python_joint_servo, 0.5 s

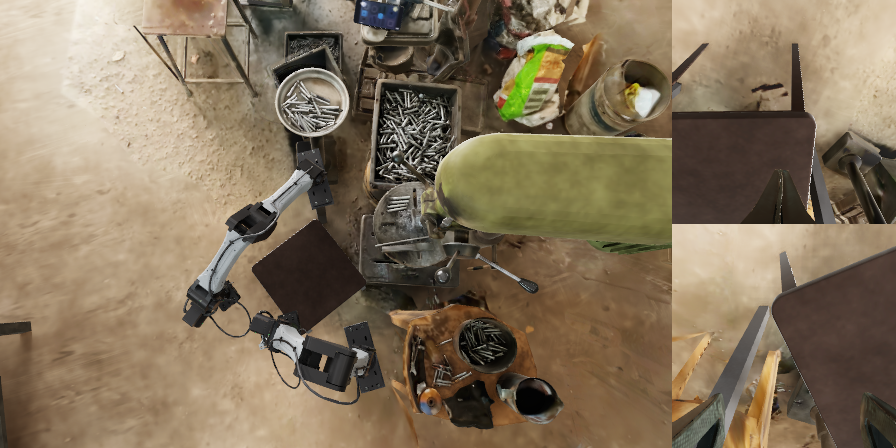R joints 146 106 45 -35 -1 -35, -202 -175 290, 7 -6 -100, -1 100 -6, 73. L joints -141 151 133 -76 0 15, -377 8 324, 6 5 -100, -40 92 3, 0. Camera -40 -110 1666, 5 18 -98, 96 -26 0
right.servo_j([2.546, 1.842, 0.790, -0.607, -0.009, -0.606])
right.gripper.move(0.073)
left.servo_j([-2.467, 2.644, 2.323, -1.332, 0.006, 0.266])
left.gripper.move(0.000)

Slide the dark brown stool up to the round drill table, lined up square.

right.servo_j([2.518, 1.669, 0.753, -0.580, -0.046, -0.535])
right.gripper.move(0.080)
left.servo_j([-2.472, 2.858, 2.433, -1.358, -0.002, 0.291])
